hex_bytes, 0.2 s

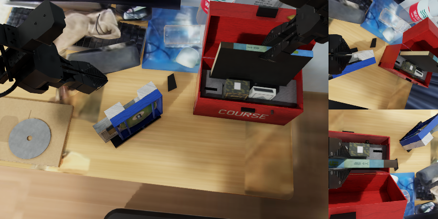R 238 589 348, -34 94 5, 12 -1 99, 17. L -139 561 261, 53 83 18, 33 0 -95, 2. Camera 835, 0 94 33, 100 0 0

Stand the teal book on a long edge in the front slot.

7E4808855800800800FFF800800800800800800FC4
